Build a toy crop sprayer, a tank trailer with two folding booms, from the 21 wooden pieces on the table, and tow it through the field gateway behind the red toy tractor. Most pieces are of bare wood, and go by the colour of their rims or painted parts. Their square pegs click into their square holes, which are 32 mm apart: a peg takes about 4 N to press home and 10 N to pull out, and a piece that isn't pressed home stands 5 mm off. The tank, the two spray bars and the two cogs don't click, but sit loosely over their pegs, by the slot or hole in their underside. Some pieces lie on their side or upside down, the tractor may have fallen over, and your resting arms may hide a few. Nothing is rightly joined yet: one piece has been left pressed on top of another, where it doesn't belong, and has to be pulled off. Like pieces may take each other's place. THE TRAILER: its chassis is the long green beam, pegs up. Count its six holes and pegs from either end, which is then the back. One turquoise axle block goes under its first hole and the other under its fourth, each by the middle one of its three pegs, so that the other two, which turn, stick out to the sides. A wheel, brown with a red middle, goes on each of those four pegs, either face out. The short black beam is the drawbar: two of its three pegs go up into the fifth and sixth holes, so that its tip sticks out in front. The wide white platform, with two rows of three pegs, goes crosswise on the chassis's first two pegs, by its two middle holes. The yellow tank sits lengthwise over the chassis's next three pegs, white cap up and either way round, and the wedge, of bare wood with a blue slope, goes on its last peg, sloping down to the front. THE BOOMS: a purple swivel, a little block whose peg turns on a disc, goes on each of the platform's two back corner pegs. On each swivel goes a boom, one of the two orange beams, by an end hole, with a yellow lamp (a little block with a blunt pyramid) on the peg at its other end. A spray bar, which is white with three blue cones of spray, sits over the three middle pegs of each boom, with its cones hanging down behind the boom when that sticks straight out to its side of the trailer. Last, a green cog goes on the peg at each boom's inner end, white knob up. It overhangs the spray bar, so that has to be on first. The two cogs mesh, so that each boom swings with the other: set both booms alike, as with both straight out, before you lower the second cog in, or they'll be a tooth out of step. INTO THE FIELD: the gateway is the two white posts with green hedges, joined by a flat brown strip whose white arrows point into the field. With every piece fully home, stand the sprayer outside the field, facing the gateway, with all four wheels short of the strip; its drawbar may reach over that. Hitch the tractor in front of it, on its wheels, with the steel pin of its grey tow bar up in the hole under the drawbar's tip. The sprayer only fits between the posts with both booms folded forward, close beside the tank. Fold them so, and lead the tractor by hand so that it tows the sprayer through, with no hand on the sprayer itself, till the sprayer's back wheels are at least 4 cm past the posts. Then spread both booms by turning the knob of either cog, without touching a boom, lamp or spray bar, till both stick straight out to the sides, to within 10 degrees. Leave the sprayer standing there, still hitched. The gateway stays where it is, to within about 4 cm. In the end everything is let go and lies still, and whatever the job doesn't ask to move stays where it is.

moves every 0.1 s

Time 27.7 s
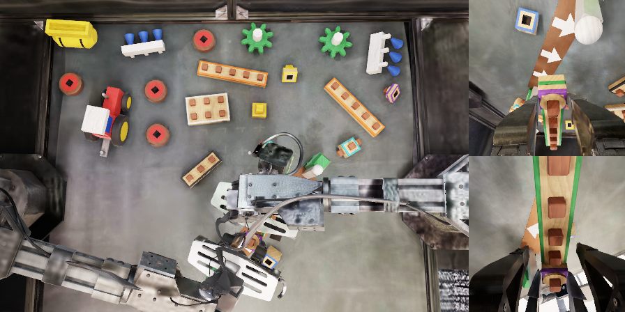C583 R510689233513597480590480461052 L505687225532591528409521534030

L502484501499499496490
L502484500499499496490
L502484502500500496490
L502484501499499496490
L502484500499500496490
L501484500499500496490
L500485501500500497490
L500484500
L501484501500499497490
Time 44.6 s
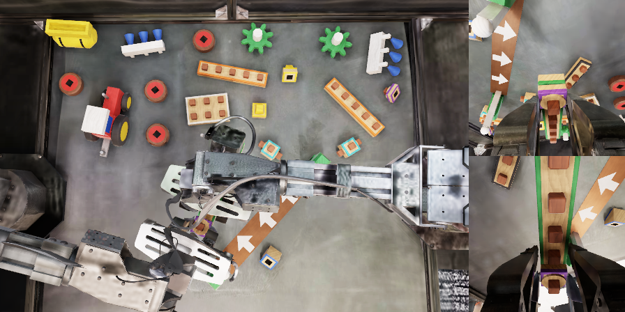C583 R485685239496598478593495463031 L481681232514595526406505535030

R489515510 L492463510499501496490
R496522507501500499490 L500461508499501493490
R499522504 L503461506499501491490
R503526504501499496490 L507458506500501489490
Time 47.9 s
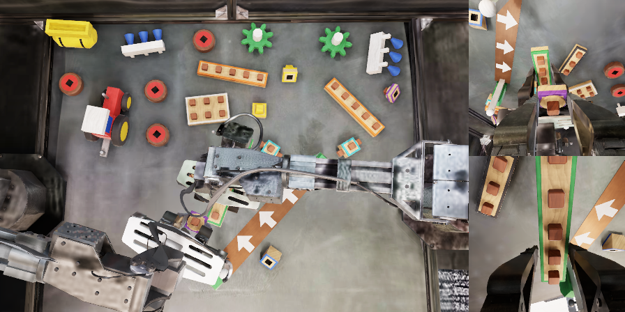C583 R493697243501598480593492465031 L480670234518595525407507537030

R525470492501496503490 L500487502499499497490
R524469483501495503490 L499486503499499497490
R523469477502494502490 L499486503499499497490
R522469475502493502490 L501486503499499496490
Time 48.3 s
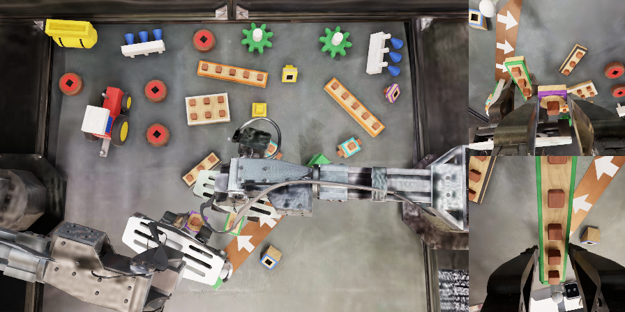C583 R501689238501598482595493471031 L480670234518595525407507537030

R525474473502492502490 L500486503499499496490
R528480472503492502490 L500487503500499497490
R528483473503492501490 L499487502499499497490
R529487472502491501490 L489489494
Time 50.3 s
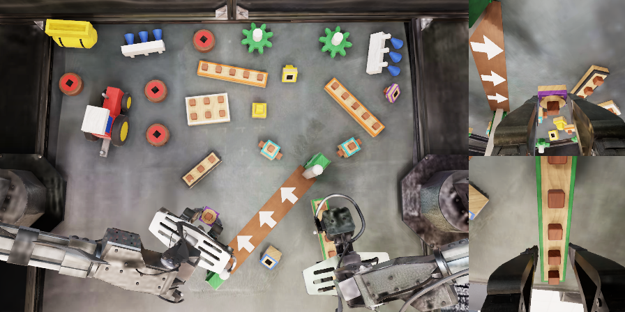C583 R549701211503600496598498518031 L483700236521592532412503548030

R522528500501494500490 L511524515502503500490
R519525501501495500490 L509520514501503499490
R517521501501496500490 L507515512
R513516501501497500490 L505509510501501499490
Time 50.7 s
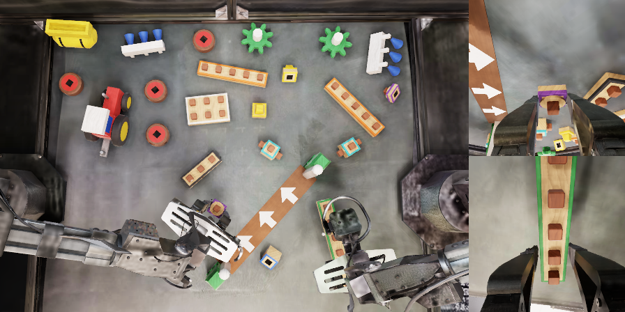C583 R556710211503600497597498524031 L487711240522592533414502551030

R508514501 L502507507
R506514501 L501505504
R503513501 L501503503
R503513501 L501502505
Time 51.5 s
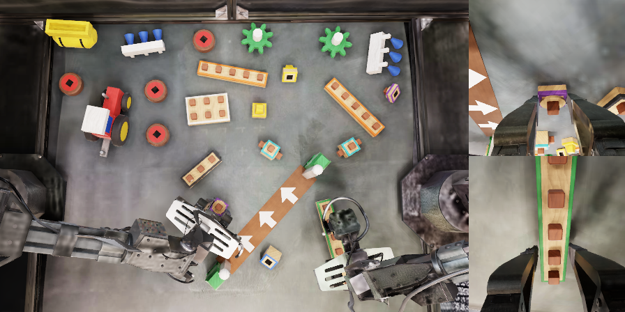C583 R557716211502600497597499525031 L487718240522592533415501553030

R504507501 L499497504
R504504501 L500495504
R502504501 L500494504
R504504501 L501493504
R504504501 L499494503
R504503501 L501493504
R503503501 L500494504
R504503501 L500494503
R504503501 L500494503
R504503501 L500494504
R503503500 L501492504
R503503501 L499494503
R503503501 L500494504
R503503501 L500493503
R504503501 L500493504
R504504501 L500494503
R504504501 L500493504
R503502501 L499495504
R504503501 L500493503
R503502501 L500493504
R504503501 L500494503
R502501500 L499493500
R499499501500500500490 L497492497499500500490
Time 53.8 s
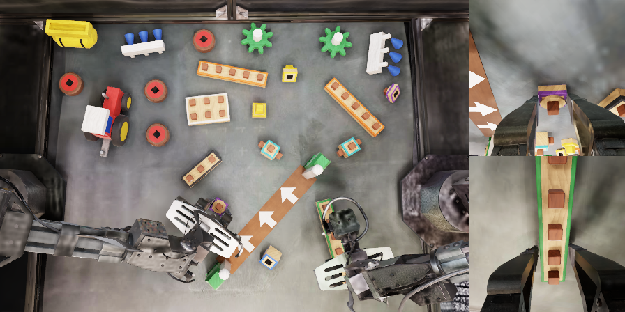C583 R557717211502600497597499525031 L487718241522592533415501552030

R499499500500500500516 L497492498499500500516
R499500500500500500516 L498493499499500499516
R499500500500500500514 L499492499500500499514
L501491499
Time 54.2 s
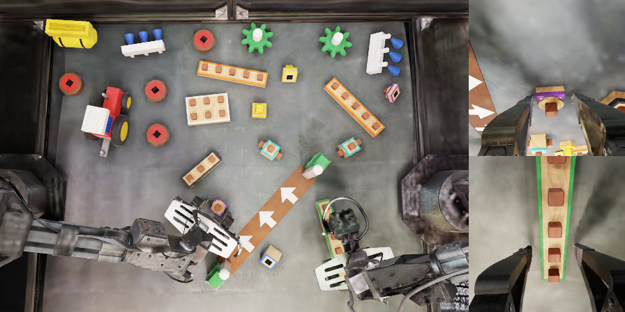C583 R557717211502600497597499525045 L486719241520592533415500552045

L501491499
L501492499
L502491499
R495484501 L500475493499501497500
R492468504500501501500 L498460488499501497500
R481471511500502501507 L489454488499501497500
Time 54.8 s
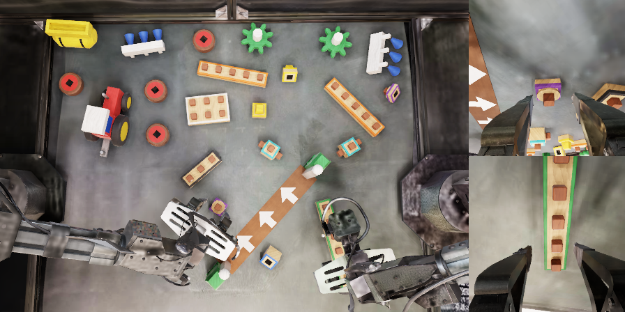C583 R555711211502600497597499526047 L485713239520592533415500552045

R471482519500504501507 L484455492500501497500
R468492523500505500505 L479461496
R468495525501505500500 L475465498
R468497526501505500500 L473466499
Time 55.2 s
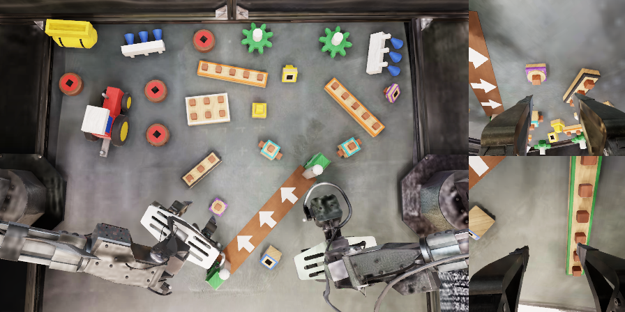C583 R544707218501600497598500521053 L478702238522592533415501552045

R468496526501504500500 L474466500
R470497529501504500500 L473468500
R470496531501505500500 L470469501
R471496531501505500500 L470471502
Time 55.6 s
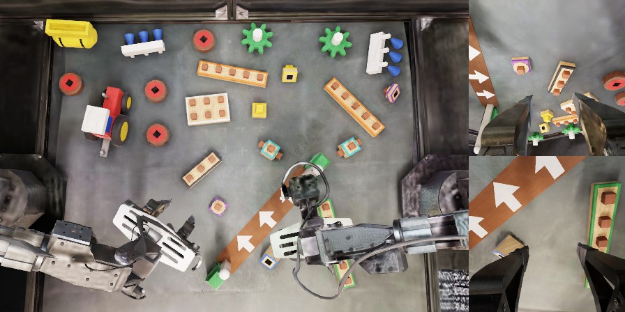C583 R533706227500600498599500517053 L468692239522592533415502552045

R474496533501504500500 L474476502
R476497534500504500500 L477480502
R476496536500505500500 L478484501
R478497537501505500500 L486488500
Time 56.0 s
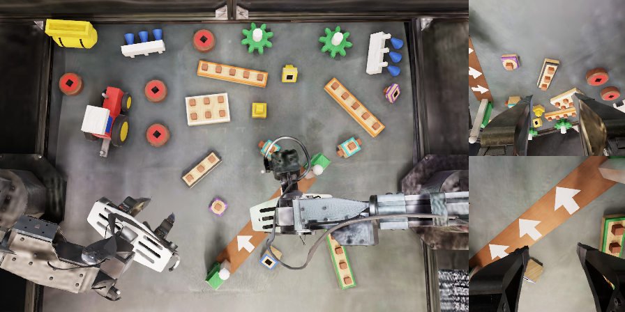C583 R525705238501600498599499513053 L461686240522592533415502552045

R479496538501505501500 L493493499
R482497538501504501500 L498497499
R483497539501504500500 L499497499
R485498540501504500500 L498497499
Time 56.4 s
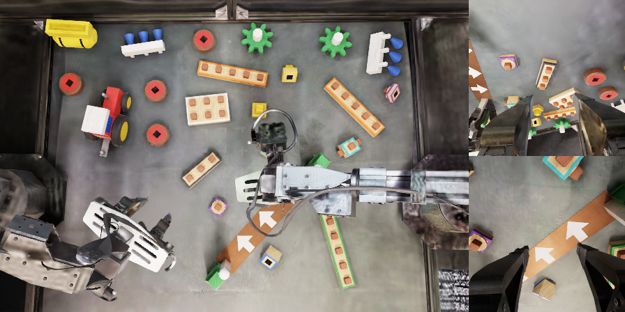C583 R519705249500600499600500509053 L460686240522592533415502552045

R487498540500504500500 L499497499
R489498541500505500500 L498498499
R489497541501505500500 L499497499
R490498541501504501500 L498497499
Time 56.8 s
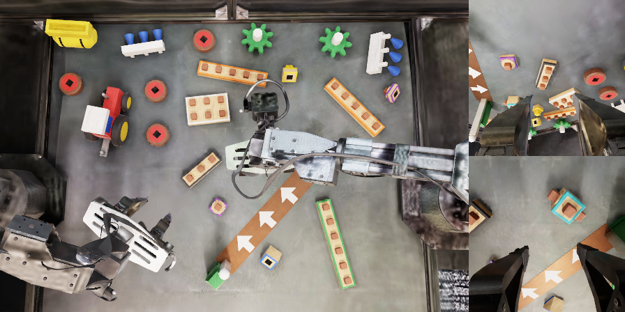C583 R514704265501600500600499504053 L460686240522592533415502552045

R492496542501503501500 L499497499
R494497543501504501500 L499497499
R496497543501504500500 L498498499
R498497542501504500500 L499497499
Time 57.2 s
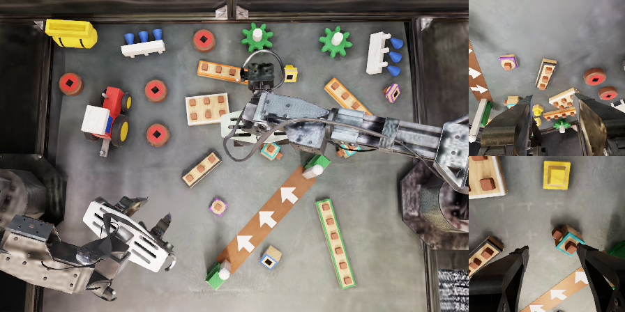C583 R512704277501600500600499501053 L460686240522592533415502552045

R498496538501504501500 L499497499
R499497533501504501500 L498497499
R500497527500503501500 L499497499
R499496520 L499497499
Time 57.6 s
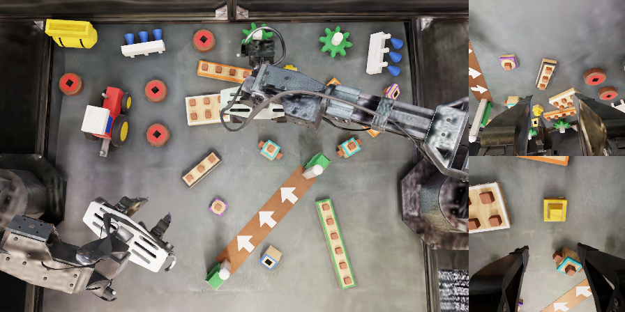C583 R512704288501600500600499497053 L460686240522592533415502552045

R500499516500501501500 L499497499
R500502512 L499497499
R500503511500502500500 L499497499
R499501511 L498498499
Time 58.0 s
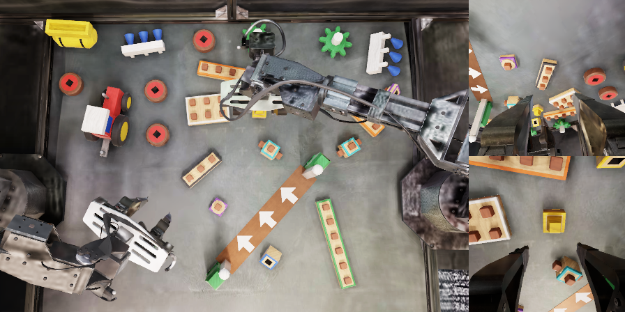C583 R512706292502600500600498496053 L460686240522592533415502552045

R500501510 L499497500
R499501510 L499497499
R499501511 L499497499
R500500508 L499497499
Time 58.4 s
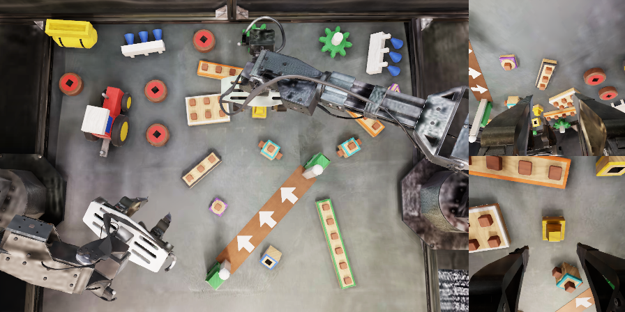C583 R512707294503600500600497496053 L460686240522592533415502552045

R500499507 L498497499
R499497505 L499497499
R498497503 L498497499
R499497503 L499497499
R500497503 L499497499
R499496504 L499497498
R499497503 L499496499
R499496503 L499497499
R499496503 L499497499
R499496503 L498497499
R499496503 L499498499
R499496502 L499497500
R499497504 L499496499
R499497503 L499497499
R499496503 L499496499
R499497503 L499497499
R498495503 L499497499
R499496504 L499497499
R499496502 L499497499
R499496504 L499497499
R499496503 L499497499
R499496503 L499497499
R499496504 L499497499
R499497503 L499497499
R499496504 L499497499
R499496503 L499496499
R499497503 L499497499
R499496502 L499498499
R499496503 L499497498
R499497502 L499497499
R499496504 L499497499
R499496503 L499497499
R498496502 L499496500
R499496503 L499497499
R499496502 L499497499
R499497503 L499497499
R500497503 L499497499
R499497502 L498498499
R499497502 L500497498
R499496503 L499497499
R501505502501503501500 L498497499
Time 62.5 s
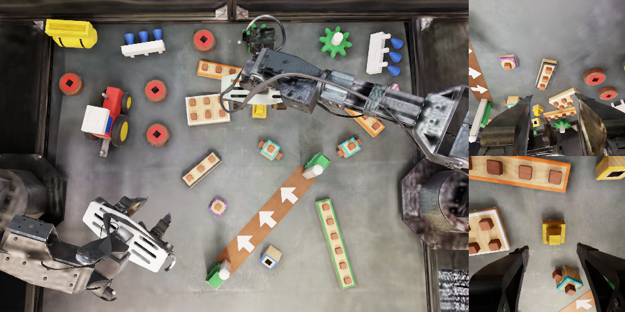C583 R512708296502600500600498495053 L460686240522592533415502552045

R503512503502504502500 L499498499
R505512501501503501500 L498497499
R504513500 L499497498
R504513501 L499497500
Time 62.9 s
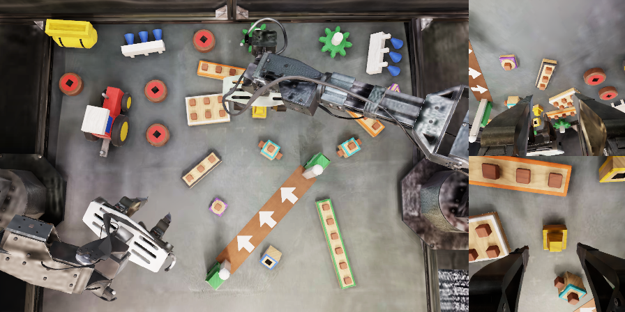C583 R512711296500600501600500494053 L460686240522592533415502552045

R504515501500502500500 L499497499
R504514501 L499496499
R504510500 L498497500
R504509500 L500497499
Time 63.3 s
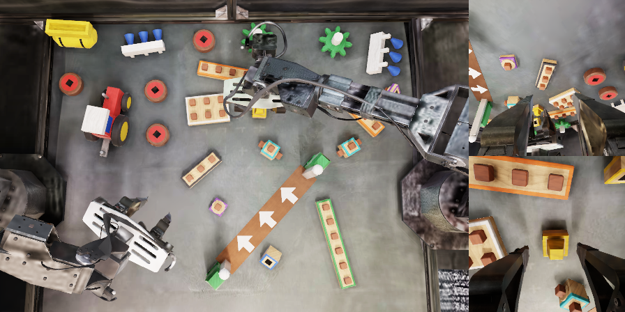C583 R512715296500600502600500493053 L460686240522592533415502552045

R503509500 L499498500
R503511499 L499498499
R504511500 L499497499
R504507500 L499497500
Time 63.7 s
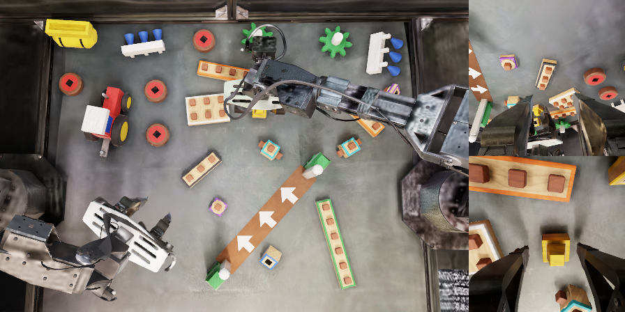C583 R512717296500600502600500493053 L460686240522592533415502552045

R504505500 L498497499
R503502500 L499497499
R503502499 L499497499
R503501500500501499460 L500497499
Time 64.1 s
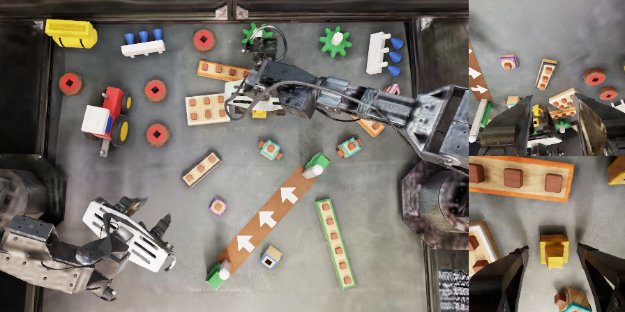C583 R513718296500600502600500493053 L460686240522592533415502552045

R502500501500501500460 L499497499
R501500500500501500460 L499497499
R501500501500501500470 L499497499
R500499501500501500470 L499497499
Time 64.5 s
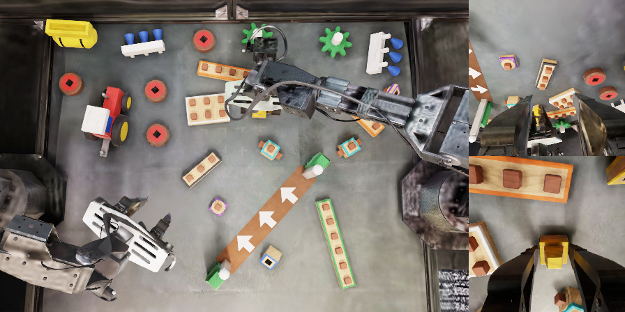C583 R513718296501600502600500492031 L460686240522592533415502552045

R501500500500501500470 L499497498
L499497499
L499497499
L499497499
R502501499 L499497499
L498498499
L499497499
L499497499
L499498499
L499497499
L499497499
L499496499
L499497500
L498498499
L499497499
L499497499
L498497500
L498497499
L499497498
L499497499
L499497499
L499497499
L499497499
L499497499
L499497499
L499497500
L500497499
L500497499
L499497500
L499497499
R506486504500497500490 L499497499
R513473507500493500490 L499497500
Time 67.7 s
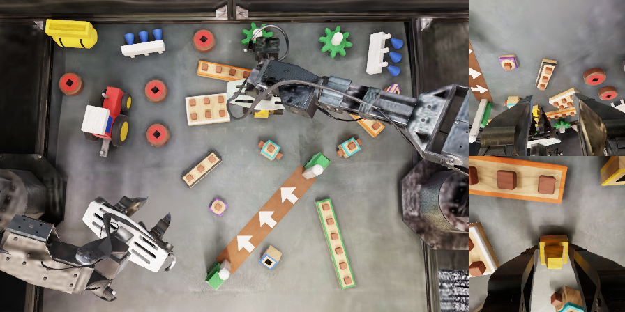C583 R514718296501600502600499492031 L460686240522592533415502552045

R522471513501487501490 L499497499
R527477516501482502490 L499497499
R520487512500487502490 L499497499
R521490511501487502490 L499497499
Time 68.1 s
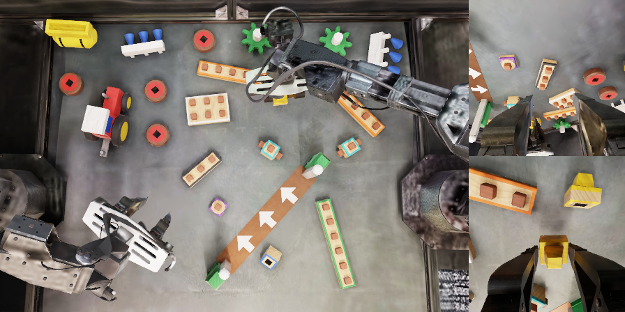C583 R524711302502600501600498509031 L460686240522592533415502552045

R525489511501483502490 L499496499
R517490509501487502490 L499497499
R521490510501487502490 L500497499
R525490509501482502490 L499497499
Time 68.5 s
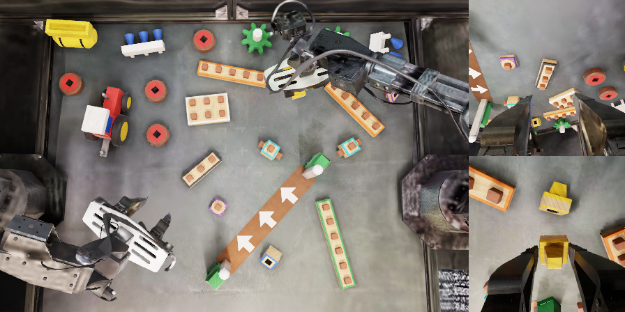C583 R535709306501600501595499530031 L460686240522592533415502552045

R517492507501487502490 L499497499
R521493508501487501490 L499497499
R524493507501484502490 L499497499
R519494505501487501490 L499497499
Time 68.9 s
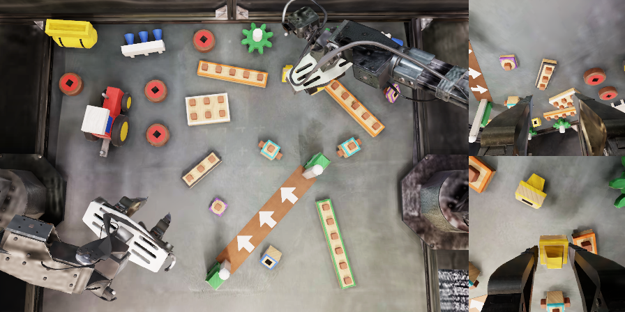C583 R545707309500600500588500547031 L460686240522592533415502552045

R517494505501489502490 L499497499
R516495503501488501490 L499497499
R515495502501488501490 L499497499
R512496503501491501490 L499497499
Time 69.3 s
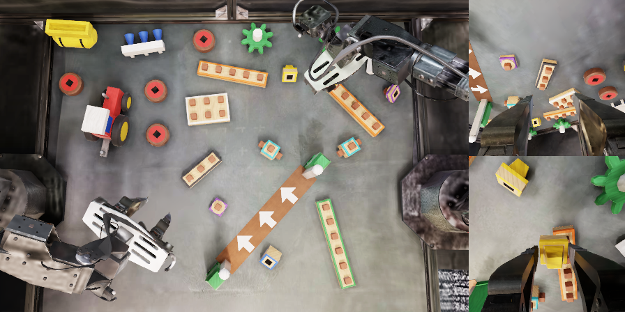C583 R552706310500600500581500559031 L460686240522592533415502552045

R509500502501493502490 L499497499
R505504502501495502490 L499498499
R502505501501496501490 L499497499
R500504501501496501490 L498498499
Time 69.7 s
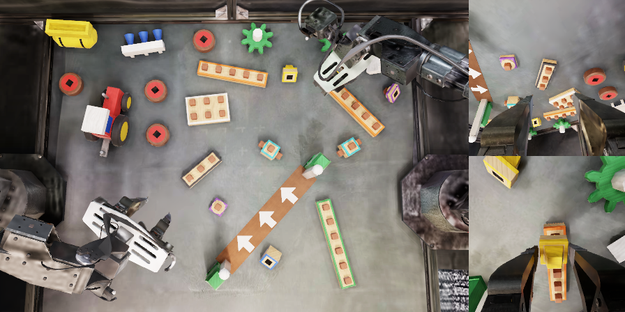C583 R555707311499600500577500564031 L460686240522592533415502552045

R501504501501496501490 L499497499
R502504502501496501490 L500496499
R501503502501497502490 L499497499
R498500502 L499497499
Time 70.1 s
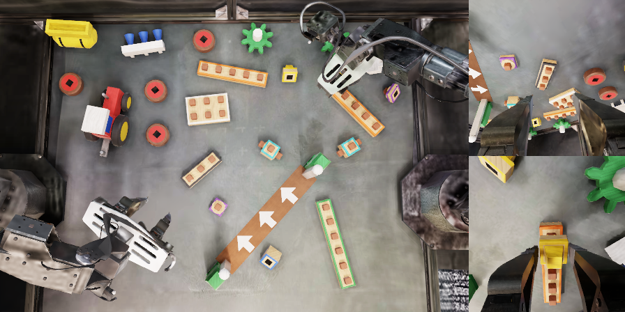C583 R557709311499600501575500567031 L460686240522592533415502552045

R497499501 L499497499
R496499501 L499497499
R495499501 L499497499
R495499500 L499498500
R494498501 L500497499
R494498501 L499497499
R495499500 L499498499
R495499501 L499497499
R495499501 L499498499
R494499500 L499498500
R495499501 L499498499
R495499501 L499498499
R495499501 L499498499
R494498501 L499498499
R496499501 L500497499
R495499501 L499498499
R495499500 L500497499
R495498501 L499498499
R495499500 L499498500
R495499501 L500497499
R495498501 L499497499
R495499501
R495499501 L499498499
R495499501
R495499501 L499498500
R495498502 L500498499
R495499501 L499499499
R495499501
R496499501 L500497499
R495499501 L500498500
R494499500 L500498499
R495499501
R493501500502499501490 L500498500
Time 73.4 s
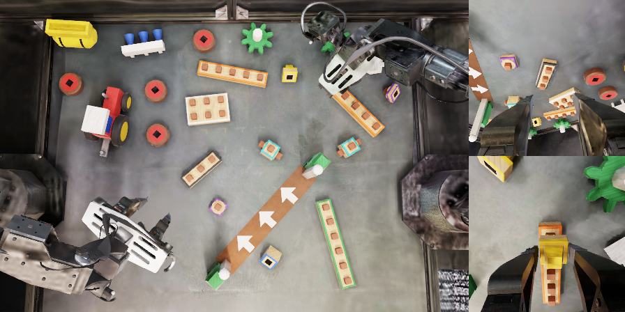C583 R558709311499600501574500567031 L460685239523592533415502552045

R492504500503498501490 L500498499
R492504499503497501490 L499498499
R492502499502498501490 L500498500
R492500498
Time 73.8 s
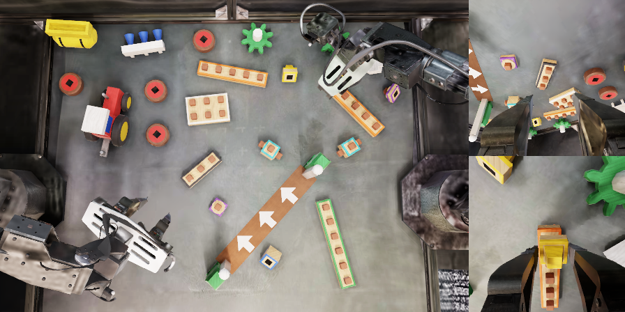C583 R557710311499600503573499568031 L460685239523592533415502552045

R492500499
R493500498
R494500499 L499498500
R493500498 L499498500
R494500499
R493501498
R493500499
R493500498
R493501498
R493499499
R493500498
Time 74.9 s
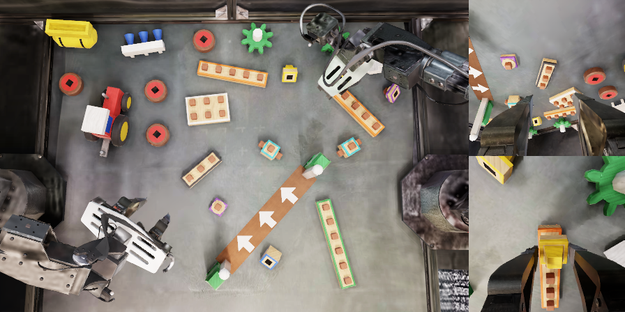C583 R557710311499600504573499568031 L459685239523592533415503553045

R493500499
R492501500499499502490
R490503499498499502490
R491504500
R492505501499499501490
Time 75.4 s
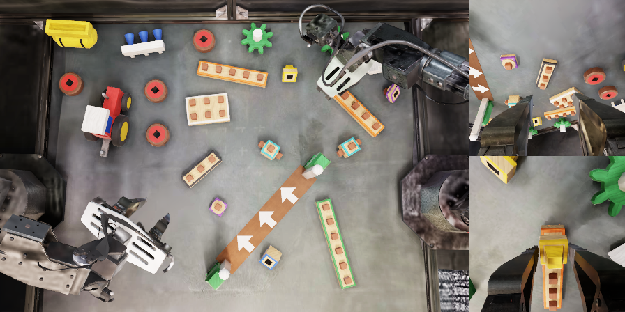C583 R557711310498600502574500568031 L459685239523592533415503553045

R492503501
R492502501
R492501503
R493502502
R493501502
R492501502
R493501502
R493501502
R493501502
R492500503
R493501502
R493501503
R493501502
R492501502
R492500503
R493501502
R493501502
R493501502
R493501502
R492500503
R494501502
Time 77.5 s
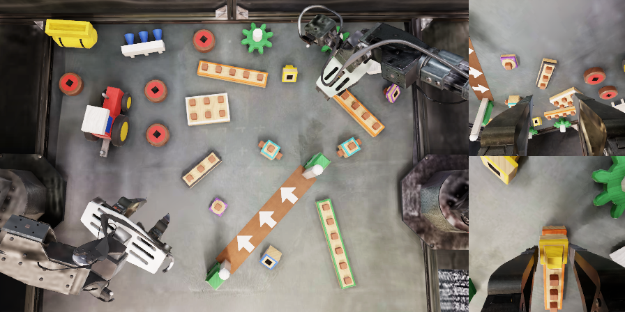C583 R556711310498600501573501568031 L459685239523592533415502553045

R494501502
R495501502
R495501501
R495501501
R495501501
R495500502
R494501502
R495501501
R495501501
R496502501
R495501501
R495501501
R495502500
R495499501
R494496502500499502490
R494496502
R494497502
R498497503501500500490
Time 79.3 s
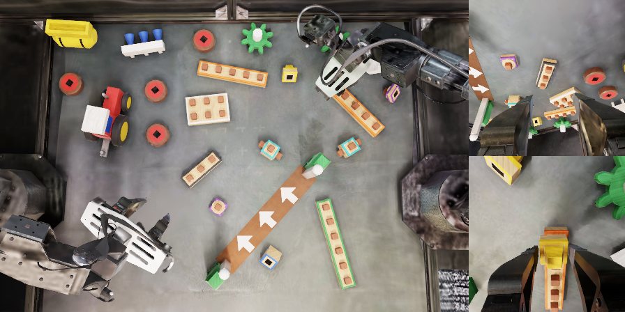C583 R556711310497600501573502568031 L459685239523592533415502553045

R501499502
R500498502
hold
hold
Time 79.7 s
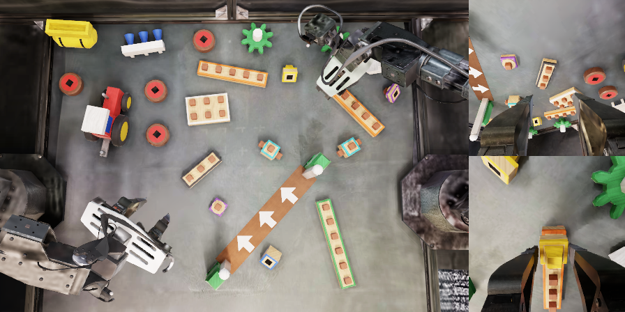C583 R556711311498600501573501568031 L459685239523592533415502553045

hold
R498498501
hold
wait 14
R501501498501500499490
